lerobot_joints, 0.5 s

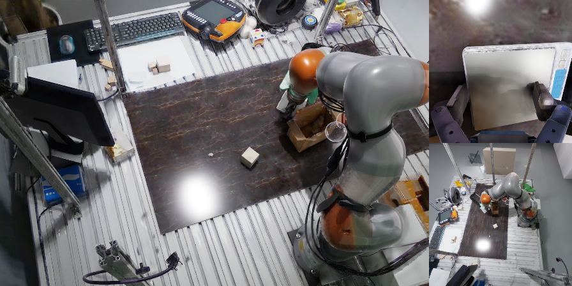R joints -18 42 11 -96 -26 35 -31, 577 -138 11, 15 -15 -98, 66 -72 21, 77. Camera -88 536 1349, 40 -20 -89, -32 -94 7
{"j1.pos": -17.7, "j2.pos": 42.0, "j3.pos": 11.2, "j4.pos": -96.4, "j5.pos": -26.2, "j6.pos": 34.9, "j7.pos": -30.5, "grip.pos": 97}

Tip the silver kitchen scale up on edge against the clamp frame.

{"j1.pos": -17.9, "j2.pos": 41.5, "j3.pos": 11.4, "j4.pos": -96.5, "j5.pos": -26.1, "j6.pos": 35.2, "j7.pos": -30.7, "grip.pos": 96}
